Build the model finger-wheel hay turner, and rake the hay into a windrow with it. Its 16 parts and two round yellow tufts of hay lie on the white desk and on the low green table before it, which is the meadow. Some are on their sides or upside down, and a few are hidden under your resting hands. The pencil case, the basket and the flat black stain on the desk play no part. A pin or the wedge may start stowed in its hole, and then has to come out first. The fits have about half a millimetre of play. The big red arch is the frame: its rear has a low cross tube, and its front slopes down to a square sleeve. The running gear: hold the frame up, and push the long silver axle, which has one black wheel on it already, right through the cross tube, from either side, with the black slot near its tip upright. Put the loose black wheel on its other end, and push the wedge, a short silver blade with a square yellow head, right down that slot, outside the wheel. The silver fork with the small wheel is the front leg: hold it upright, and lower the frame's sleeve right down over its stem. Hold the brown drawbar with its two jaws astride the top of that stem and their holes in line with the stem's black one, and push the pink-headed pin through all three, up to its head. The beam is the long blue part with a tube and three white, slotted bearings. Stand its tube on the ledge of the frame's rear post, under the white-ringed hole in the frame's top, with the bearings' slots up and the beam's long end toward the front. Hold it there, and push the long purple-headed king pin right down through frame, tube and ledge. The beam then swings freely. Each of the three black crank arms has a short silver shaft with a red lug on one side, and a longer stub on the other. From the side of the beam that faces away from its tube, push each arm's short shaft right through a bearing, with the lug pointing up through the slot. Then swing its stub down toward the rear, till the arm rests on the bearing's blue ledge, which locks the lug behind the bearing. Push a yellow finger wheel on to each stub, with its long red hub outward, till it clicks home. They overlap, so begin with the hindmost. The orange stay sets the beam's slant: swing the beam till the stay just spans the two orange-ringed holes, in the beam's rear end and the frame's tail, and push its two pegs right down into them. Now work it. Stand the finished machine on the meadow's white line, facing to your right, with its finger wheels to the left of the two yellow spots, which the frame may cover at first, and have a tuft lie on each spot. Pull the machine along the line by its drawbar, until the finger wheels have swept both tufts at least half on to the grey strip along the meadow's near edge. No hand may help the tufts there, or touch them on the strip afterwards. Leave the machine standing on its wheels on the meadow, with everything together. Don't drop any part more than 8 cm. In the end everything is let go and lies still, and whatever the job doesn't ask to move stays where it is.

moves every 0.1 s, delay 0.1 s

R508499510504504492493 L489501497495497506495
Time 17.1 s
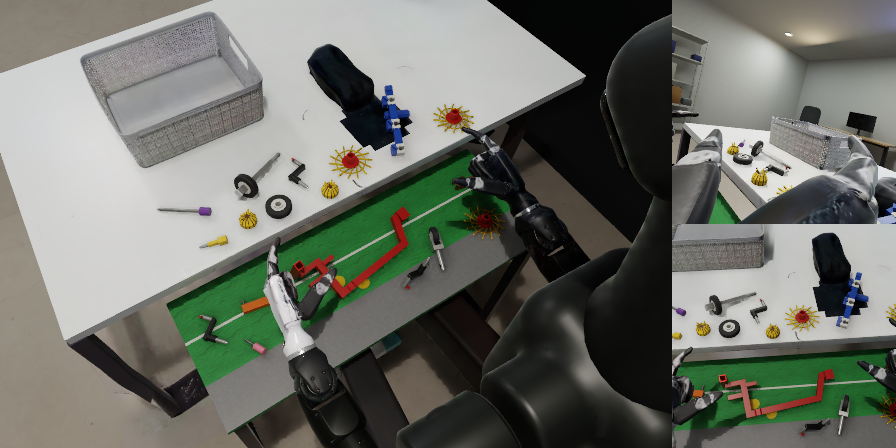C557 R555682408406468511519476595094e621709327 L483698363548478585414471542095e517714264

R514498520509507484493 L476503494490494511495
R524495530513510478469 L461503489487491516477
R527492536515511475472 L453503487485490519479
R529491539516512474470 L450503486485489519472
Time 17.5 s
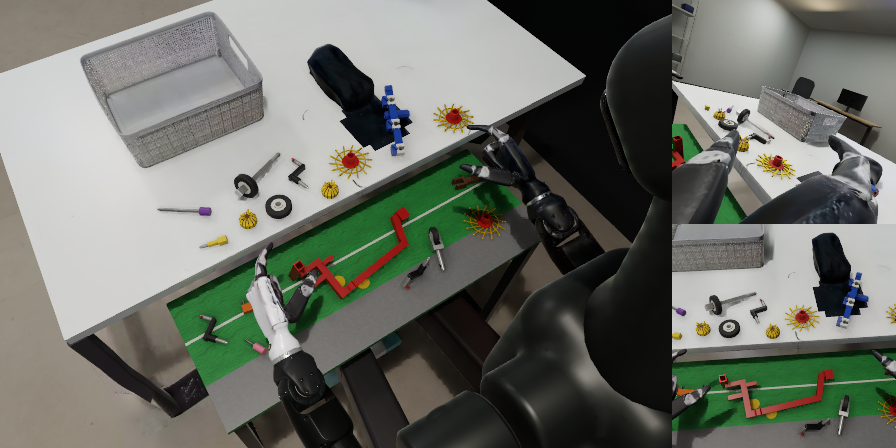C557 R561683415402489518521461590066e626707332 L474701361544499590417463541074e512713261

R529490539516512473480 L449501486485489519479
R528490538516511474490 L450501487485490519480
R528489537516511475500 L450500487485490520489
R522491529512509480500 L452501488485490519500
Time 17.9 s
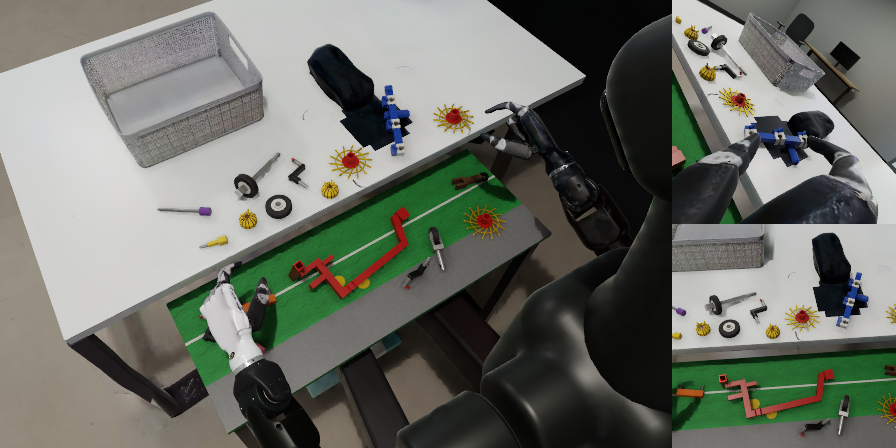C557 R571681429408519535516437576039e635703343 L455703356527530591423449540039e500710257

R516492521509506485500 L454501489486490519500
R508494511505503492500 L465500492489492515500
R502497505502501497500 L474499494492494510500
R499498502 L486499496496497505500e489494496
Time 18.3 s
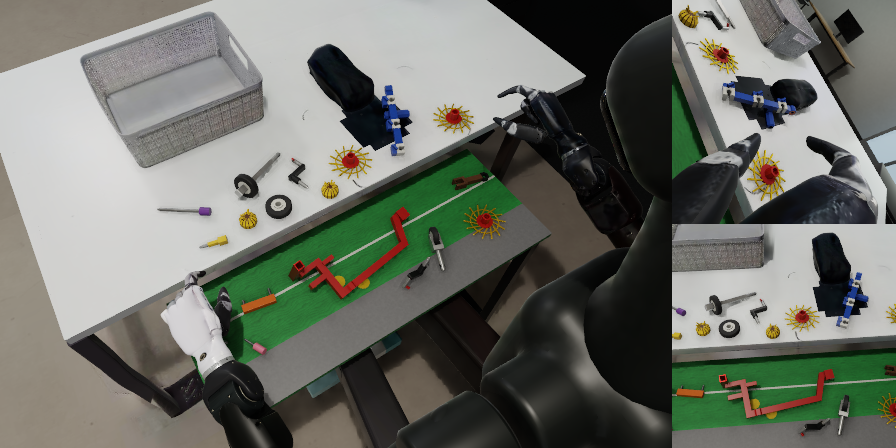C557 R577679436415530544510428568038e640700349 L440704352507551586432440542037e491706255

L494499498
L498500499
hold
L498500499
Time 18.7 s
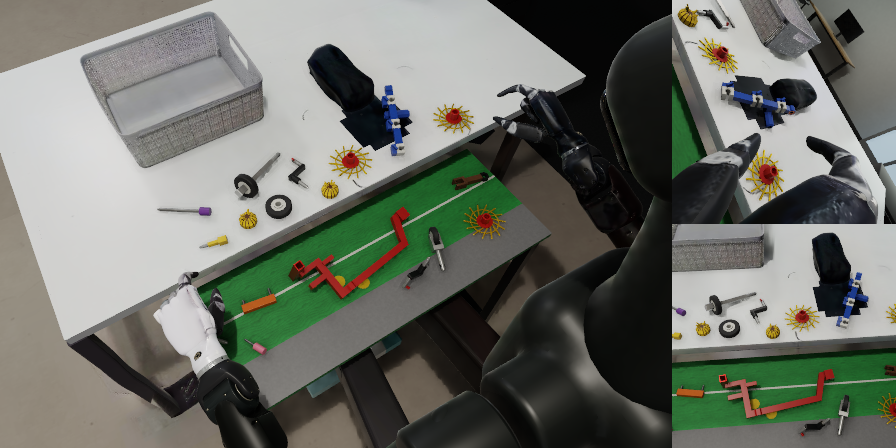C557 R577679436415530544509427568038e640700349 L438704352504553584434438542037e489705255

L498500499
L498500499
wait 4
L510504501497505507500
L520509504493510513500
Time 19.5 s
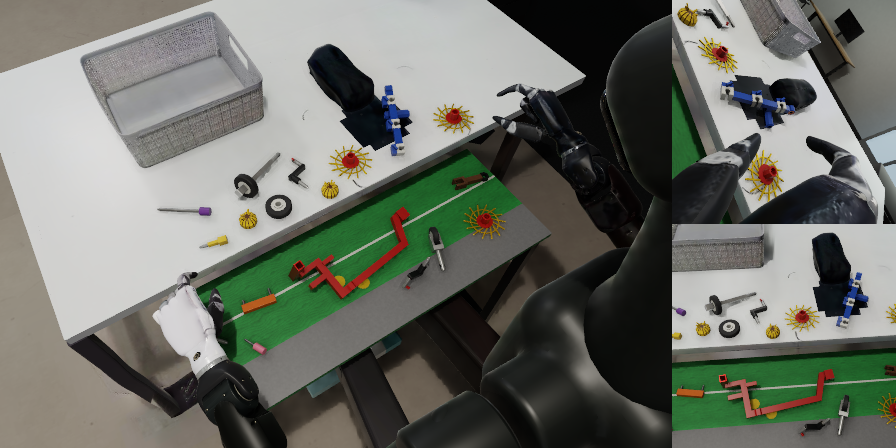C557 R577679436415530544509427568038e640700349 L438704352504554584435438543037e489704254

L531513506490515518500
L536516506488517520500
L539517505488518521500
L540516506488518521500
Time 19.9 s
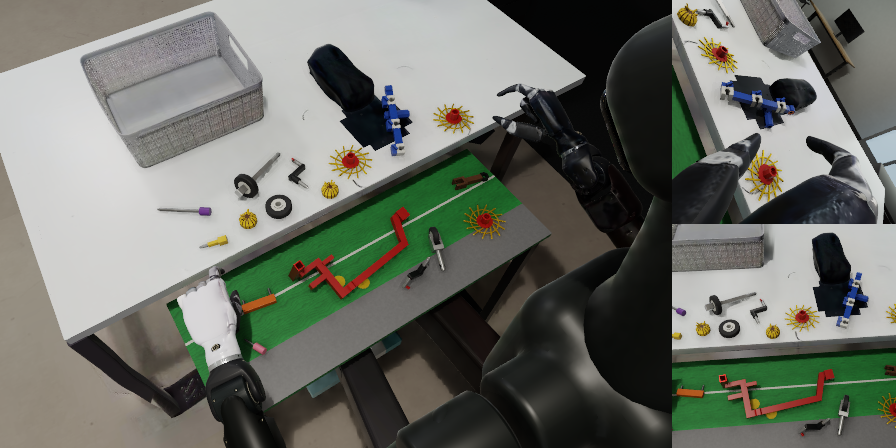C557 R577679436415530544509427568038e640700349 L449708354504566575462431562037e485702251

L541516506488518521500
L542515507489518521500e482488498
L542517508488518520506e480487502
L541515509488518521506
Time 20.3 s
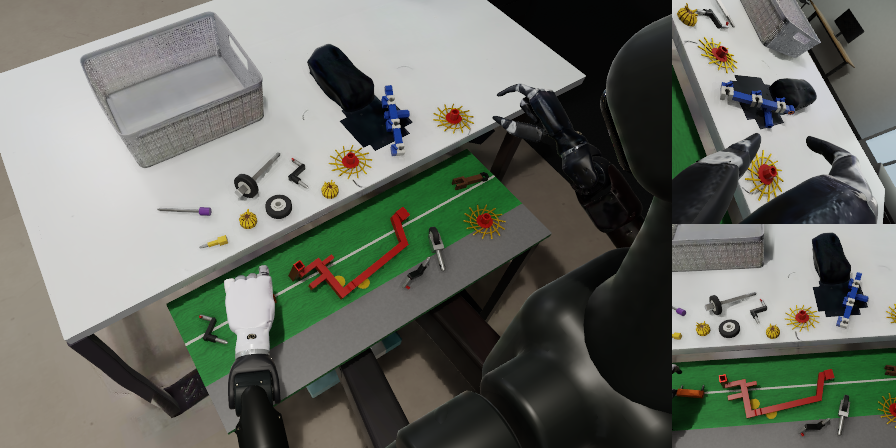C557 R577679436415530544509427568038e640700349 L465716356499578562499438578037e481699250

L539515510489518522500
L540516510489518521500
L540518511489518521500e482491524
L540518512489518521500e481490530
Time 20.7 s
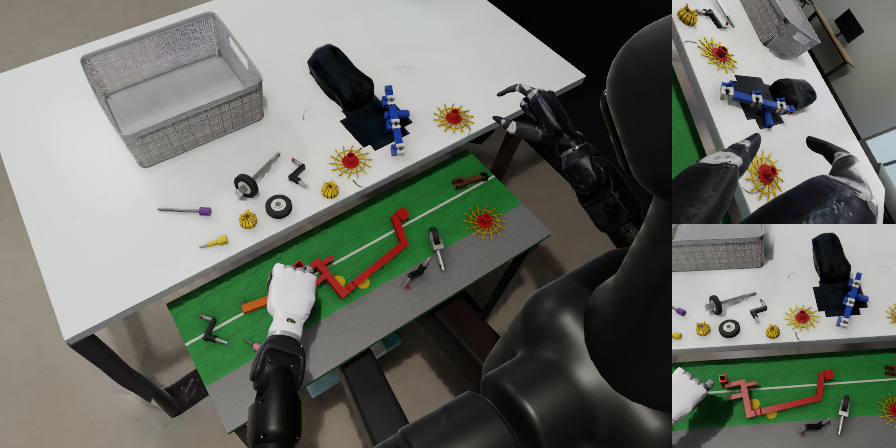C557 R577679436415530544509427568038e640700349 L481723359487586550535457583037e475696255

L537520513489518522500
L535520515489519521500
L533525518489518520500e492494547
L527528520490517520500e493493551
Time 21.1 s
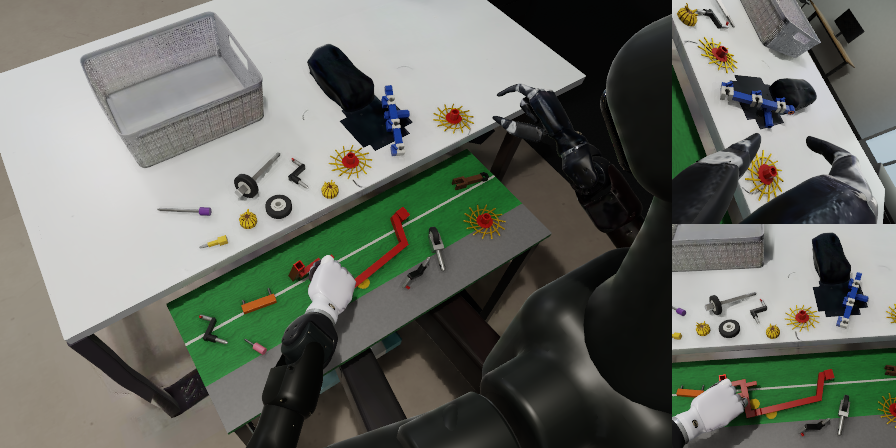C557 R577679436415530544509427568038e640700349 L494733363473587540564485575037e471694267

L513526518494512514500
L502522517498506507500
L498513509499502503500e498495515
L499506502e495494508
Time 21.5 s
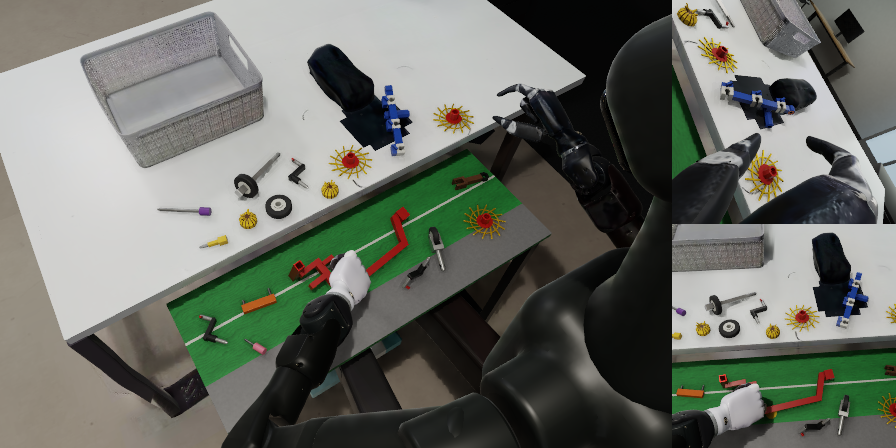C557 R577679436415530544509427568038e640700349 L499742369464585538575502566037e470693280

hold
L499498502
hold
hold
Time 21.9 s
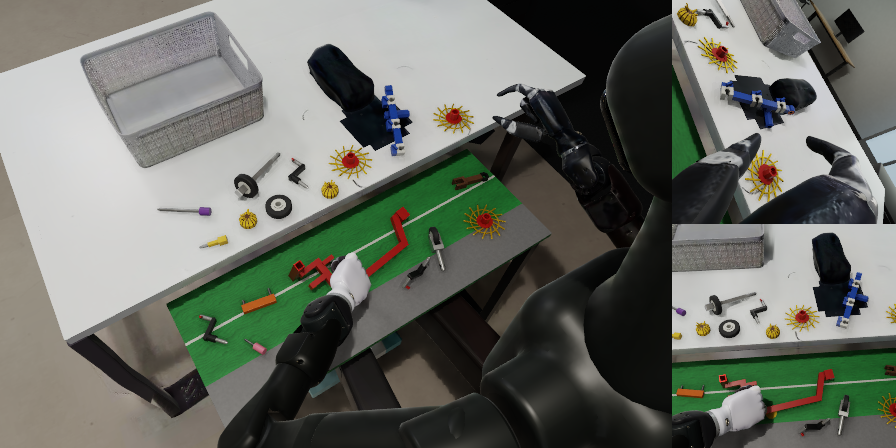C557 R577679436415530544509427568038e640700349 L499743370464585538575503566037e469692282

hold
L497504503
L495507505
L494508506
L497506506e495493510
L498504505e493491510
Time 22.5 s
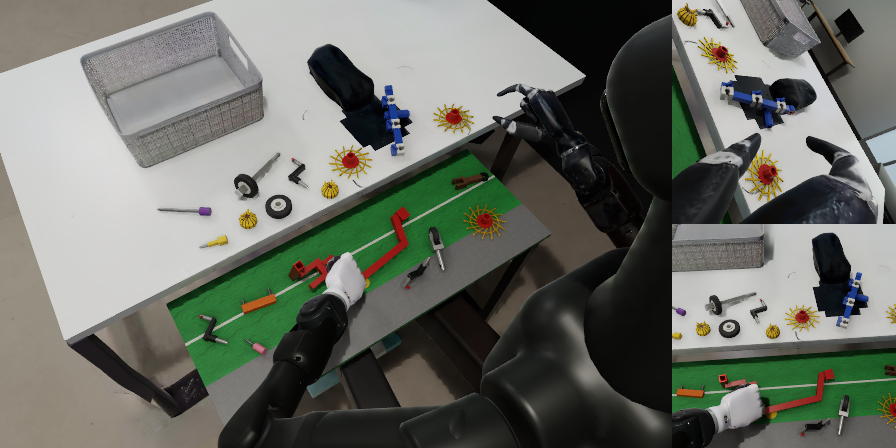C557 R577679436415530544509427568038e640700349 L497746371463585537575503566037e469691283

L497503505
L495505504
L497506503
L499505502
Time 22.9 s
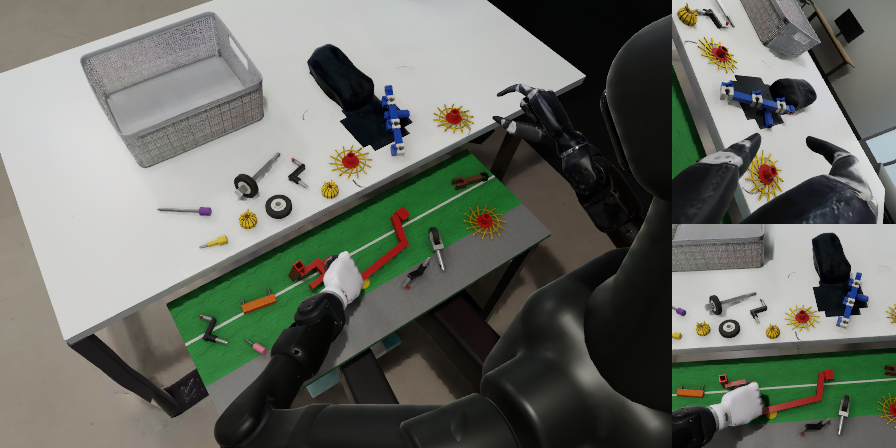C557 R577679436415530544509427568038e640700349 L495748372463585537575503566037e468689286

L501501502501500500461
L502500501501501500461e498497504
L502500501500501500489e497496503
L502500501500501500488
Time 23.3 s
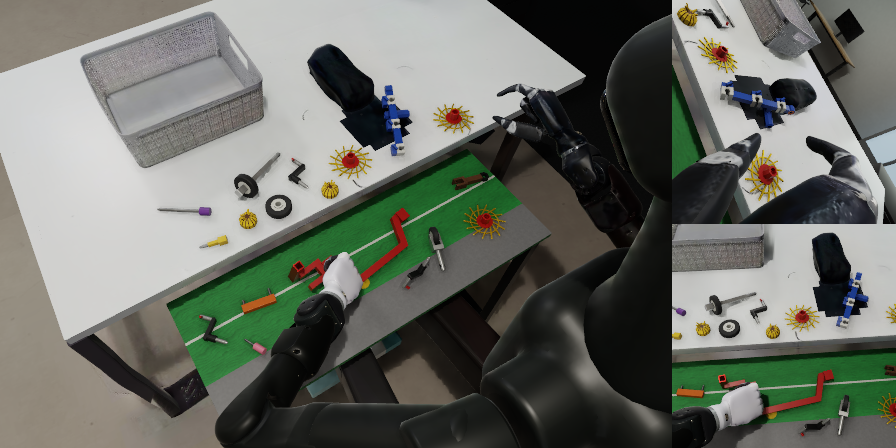C557 R577679436415530544509427568038e640700349 L495749373463585538575503566015e468689287

L501500501500501500488
hold
hold
hold
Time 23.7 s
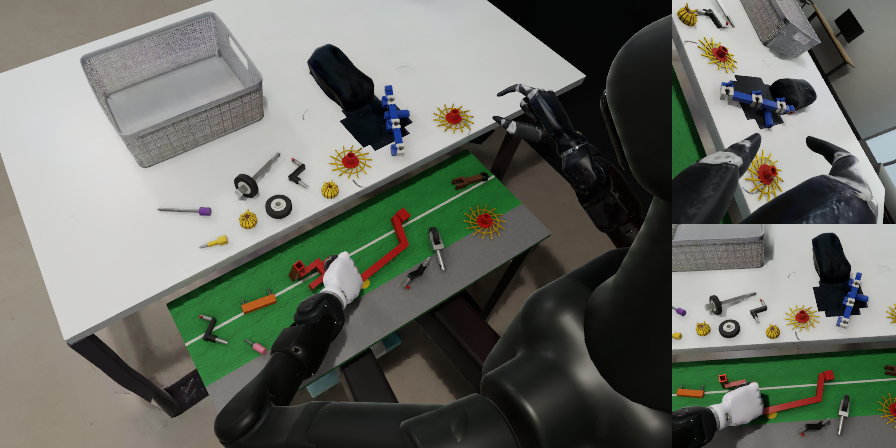C557 R577679436415530544509427568038e640700349 L495749373463585538575503566015e467689287

hold
R495507491501498499500
R489513483502497497500
R485519475502496496500 L502497499496499498490
R485521472502495497500 L505495498492498497490
R484522470502495497500 L506493497491497497490
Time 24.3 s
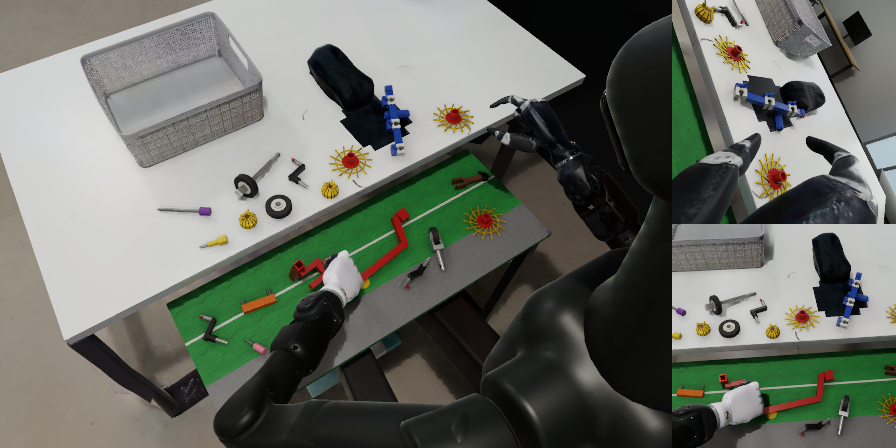C557 R573683431415533542503424565037e640701346 L496748373464587535575504566016e467688288

R491516480500497498500 L505495498494499498490e494490510
R490516479500497499500 L505495499495499498490e493487512
R487518475502496497500 L505493499493498497490
R483522470501495497500 L505492499492498496490
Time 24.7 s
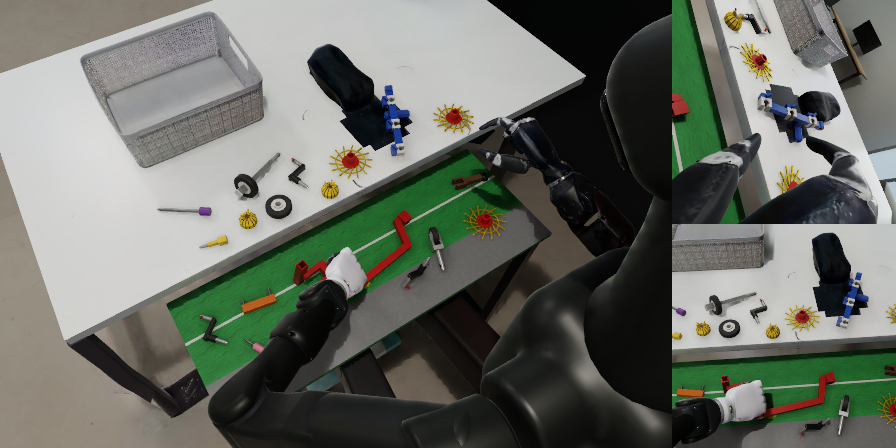C557 R568690422415535539496422563037e640703340 L498747371468592524573508568016e465685292

R489516479500497498500 L503494500495499497490
R489516479500497498506 L504494501495498497490
R485517475502496497506 L505493500493497495490e495487514
R482521471502495497500 L504492501492497495490e494483516
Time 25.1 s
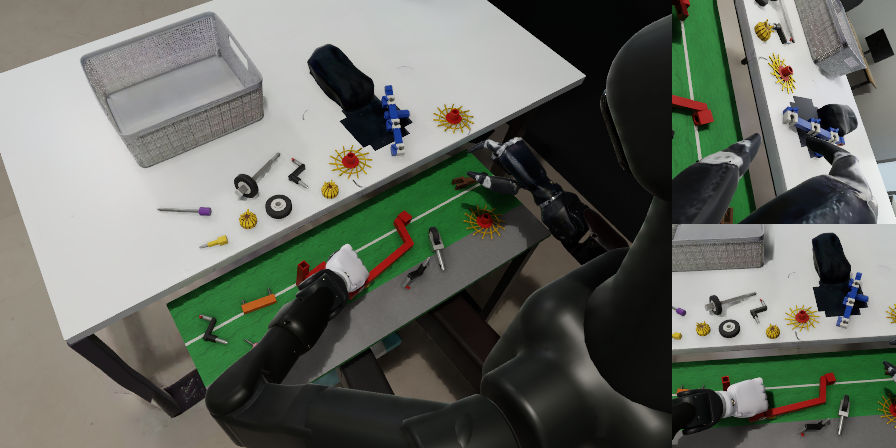C557 R562697413415539535489421560037e639704335 L500745370473595514571510569016e464682295

R488516479500497499500 L501493503495498498490
R489517480500497498500 L501493502496498498490
R485518476501497497500 L504493500494497495490
R481522472501496497500 L504492502493497495490e497487513
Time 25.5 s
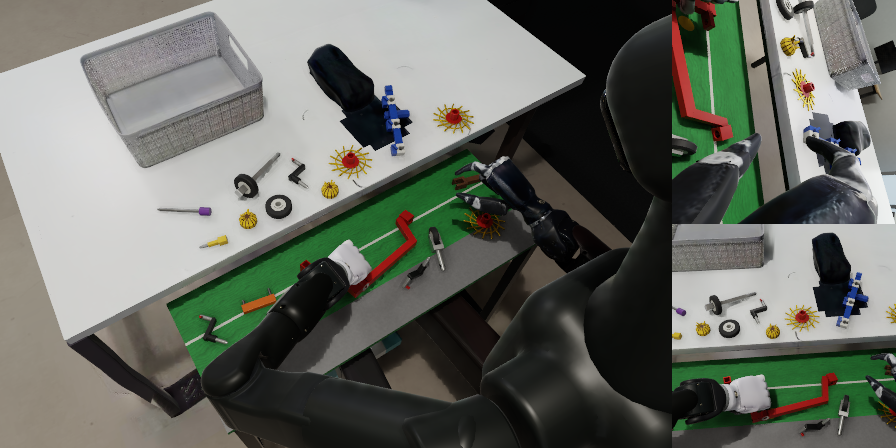C557 R556704403415542531481420556037e638706330 L502742370480598503569512571016e463678300

R487516480500497499500e500501495 L502494503495498496490e496486513
R487516481500497499500e500500497 L502493503496498497490
R486518481502497497500 L503494502494497495490
R483521478502497496500 L504494502493497494490
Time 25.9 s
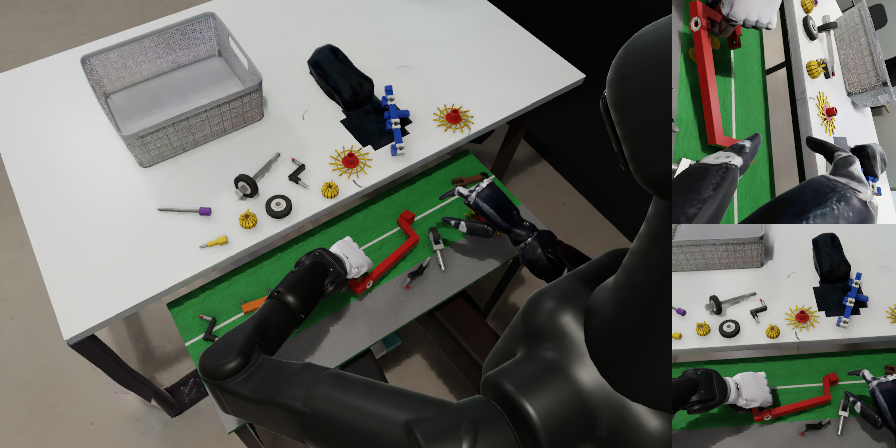C557 R550710395414543528477419554037e637706328 L504741370486599495568513572016e462674303

R486516482500497498500 L502494503496498496490
R484515483500498499500 L502495503496498496490e498488510
R481519482502497497500 L504495502494497495490e498487512
R475522478501496497500e486503498 L502493504494497495490
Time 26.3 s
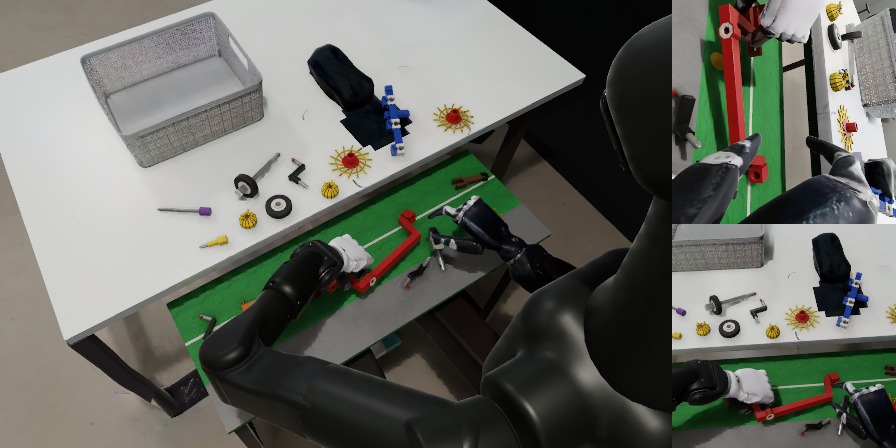C557 R543718386416547525469419550037e634707326 L506739370495599485567515573016e462672306

R482514486 L501495503495497496490
R483511491501498499500 L502496503495497496490
R483512493 L504497502495497495490
R482512491500498499500 L503497502495498495490e501491510
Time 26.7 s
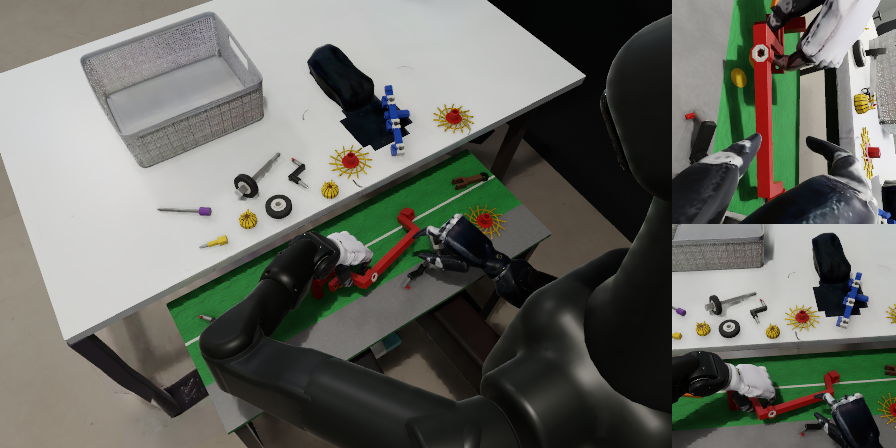C557 R538724382416549523466419548037e630708325 L506738370502598478564515575016e462670309

R484508493500498499500 L502498502495498496490e500489510
R488504496 L500498502497499498490
R490503499 L501499501497499497490
R491503500 L502499500497498496490
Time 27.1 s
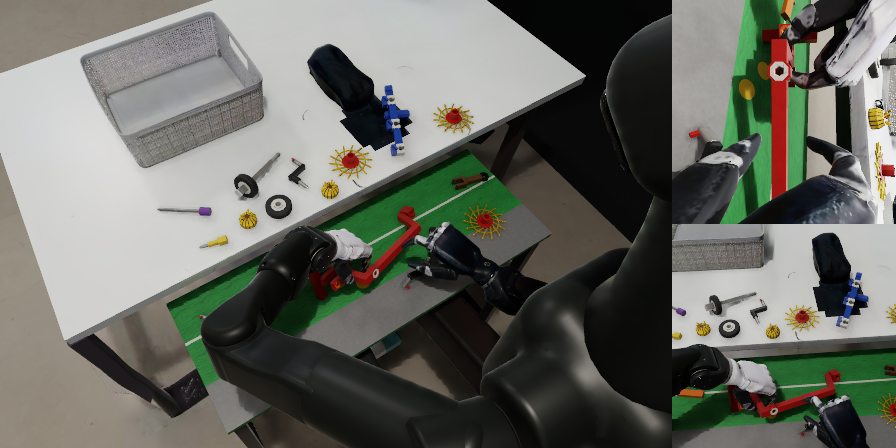C557 R533728379416551521463420547038e626708326 L507737371508596473563516576016e463667312

R491503501 L502499501497498497490
R491503501 L503499500497499497490e501493507
R491503500 L502499500496499497490e501492508
R491502500 L501499501497499497490
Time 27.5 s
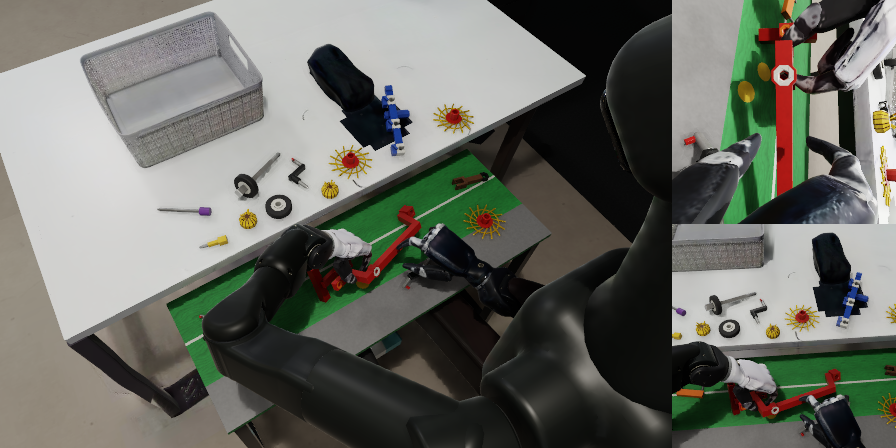C557 R530730380416551522464420547038e623709327 L508736371515594469562516577016e463666313

R492501500501499500500 L502500500497499498490
R495500500
R497499500
R498499500
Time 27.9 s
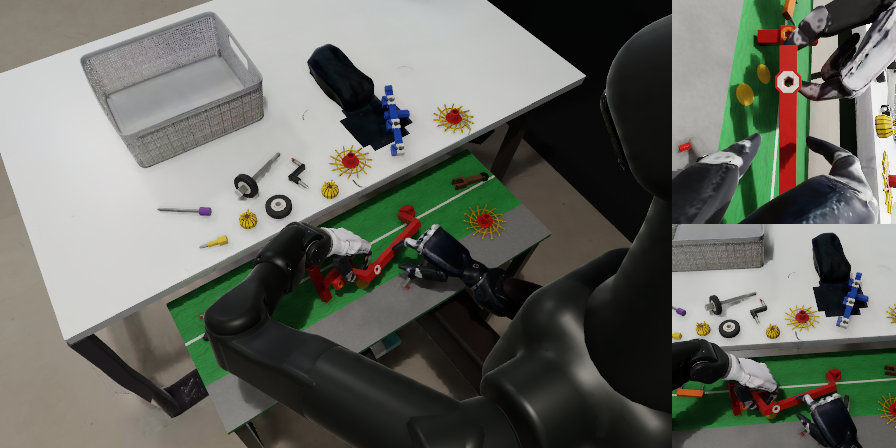C557 R528731380416551521463419546038e621709327 L508736372517593467561516577016e464666315

R498499499
hold
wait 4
R495502501
R490504502
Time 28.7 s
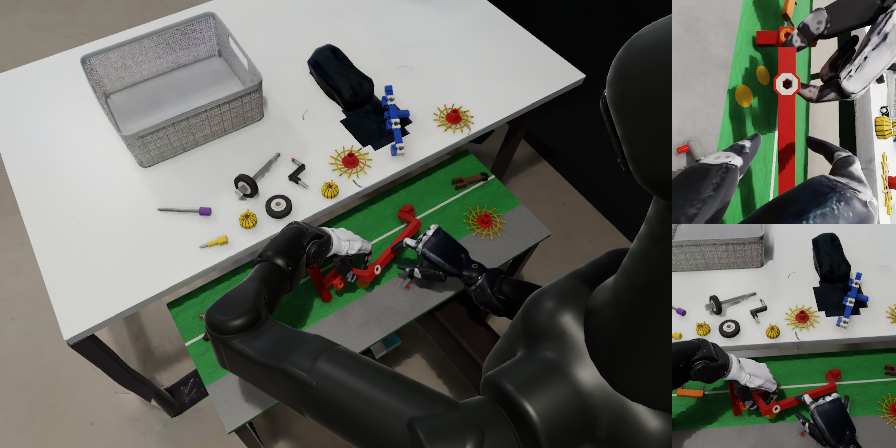C557 R528731380416550521463419546038e620709328 L508736372517593467561517577016e464666315

R491503502
R491501502
R492502502
R492502502
